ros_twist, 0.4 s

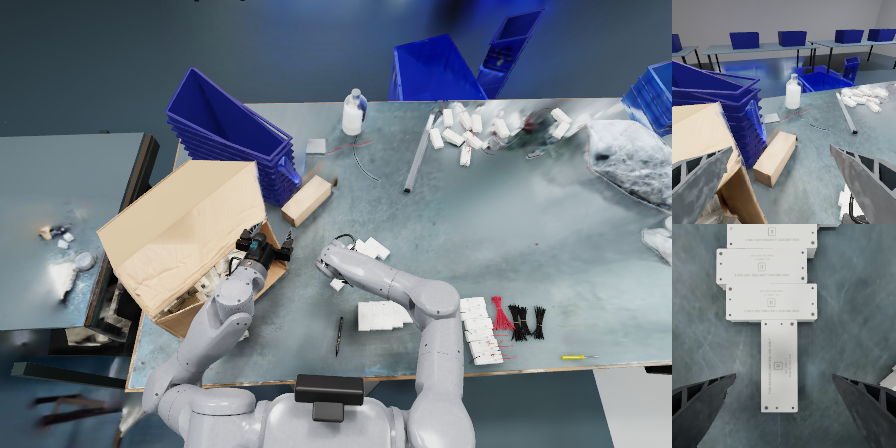R 466 -27 69, 17 -15 -97, -63 -78 1, 76. L 462 167 402, 93 -17 -34, -18 -98 0, 78. Camera 27 -1 1240, 48 1 -88, 5 -100 2

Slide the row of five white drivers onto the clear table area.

right_twist: {linear: {x: -0.021, y: 0.016, z: 0.085}, angular: {x: -0.10, y: -0.13, z: -0.01}}
right_gripper: {position: 0.078}
left_twist: {linear: {x: 0.000, y: 0.000, z: 0.000}, angular: {x: 0.00, y: 0.00, z: 0.00}}
left_gripper: {position: 0.078}
